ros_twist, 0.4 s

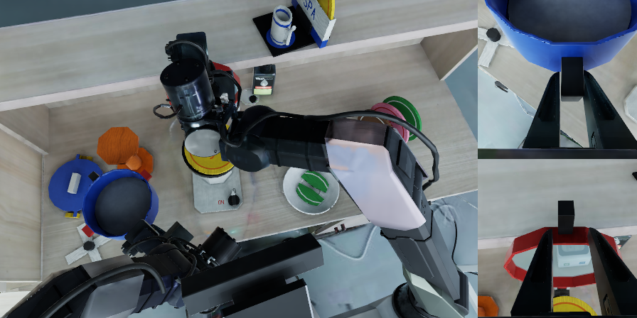R 496 -49 336, 92 -20 -34, -22 -98 0, 28. L 278 145 146, 73 40 -55, 49 -87 2, 16. Camera 140 0 792, 34 -12 -93, -32 -95 0

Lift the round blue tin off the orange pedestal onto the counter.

right_twist: {linear: {x: 0.004, y: 0.001, z: -0.005}, angular: {x: 0.00, y: 0.00, z: 0.00}}
right_gripper: {position: 0.028}
left_twist: {linear: {x: -0.014, y: -0.027, z: -0.139}, angular: {x: -0.01, y: -0.01, z: -0.03}}
left_gripper: {position: 0.000}
